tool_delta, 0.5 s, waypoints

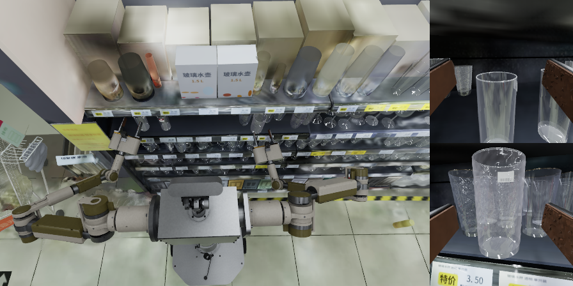R 266 1163 658, -21 -17 96, 98 0 21, 84. L -438 1068 672, 26 -25 93, 96 1 -27, 84. Camera 1230, 0 89 46, 100 0 0

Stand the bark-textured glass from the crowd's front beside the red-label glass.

R489499565500500500501 L498499501500499500500
